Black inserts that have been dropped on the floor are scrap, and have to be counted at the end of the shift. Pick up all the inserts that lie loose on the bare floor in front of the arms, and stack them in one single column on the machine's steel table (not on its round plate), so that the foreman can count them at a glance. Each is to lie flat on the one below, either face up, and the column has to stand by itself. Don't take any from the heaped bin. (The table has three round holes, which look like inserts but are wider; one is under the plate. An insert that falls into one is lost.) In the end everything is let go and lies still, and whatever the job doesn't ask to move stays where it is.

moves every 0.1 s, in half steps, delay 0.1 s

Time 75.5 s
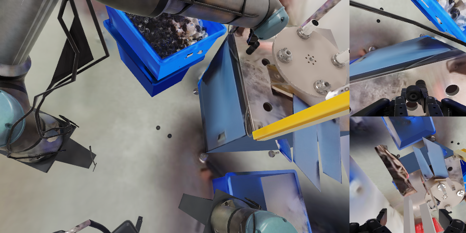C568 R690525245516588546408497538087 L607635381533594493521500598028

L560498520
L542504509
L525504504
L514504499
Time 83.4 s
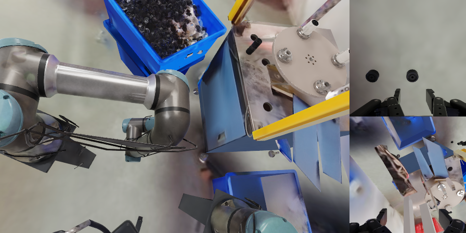C568 R690525245516588546408497538087 L532797336519594528418500557048

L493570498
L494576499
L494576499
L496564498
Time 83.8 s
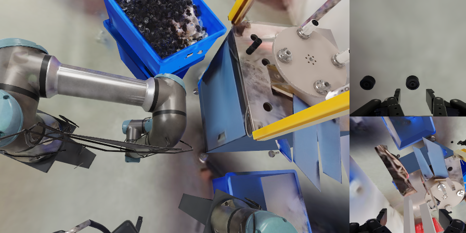C568 R690525245516588546408497538087 L531805336520594528418500557048

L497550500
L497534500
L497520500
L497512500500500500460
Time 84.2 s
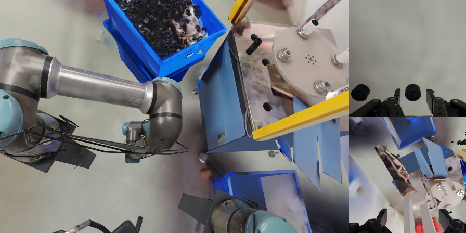C568 R690525245516588546408497538087 L531811336520594528418500557048

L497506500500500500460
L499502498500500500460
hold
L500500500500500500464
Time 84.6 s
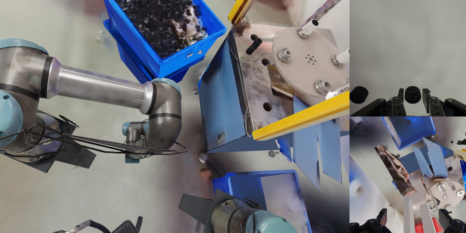C568 R690525245516588546408497538087 L531812336520594528418500557028

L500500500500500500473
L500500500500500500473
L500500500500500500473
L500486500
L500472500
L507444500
